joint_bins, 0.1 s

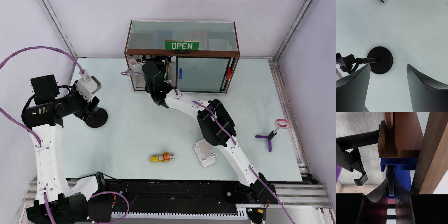R joints 46 140 116 22 49 -88, 541 47 245, 100 -5 -2, 1 -1 100, 6. L joints 16 61 74 -61 36 52, 263 302 286, 69 -41 -59, -66 -70 -28, 51. Camera -169 6 955, 51 2 -86, 2 -100 -2

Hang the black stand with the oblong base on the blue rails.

127 129 130 127 127 128 0 128 128 128 128 128 128 153
